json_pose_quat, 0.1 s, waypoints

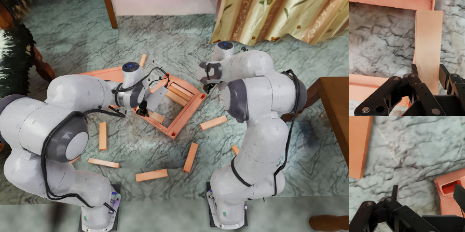R 562 -293 88, -1 -4 -100, -50 87 -3, 80. L 403 71 124, -5 -13 -99, -86 51 -2, 35. Camera -129 -30 1114, 46 -3 -89, -3 -100 2
{"right": {"position": [0.562, -0.293, 0.088], "rotation": [0.009, 0.258, -0.966, 0.017], "gripper": 0.080}, "left": {"position": [0.403, 0.071, 0.124], "rotation": [0.055, 0.494, -0.867, 0.043], "gripper": 0.035}}

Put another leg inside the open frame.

{"right": {"position": [0.558, -0.370, 0.090], "rotation": [0.002, 0.183, -0.983, 0.000]}, "left": {"position": [0.471, 0.006, 0.107], "rotation": [0.076, 0.467, -0.880, 0.038], "gripper": 0.000}}
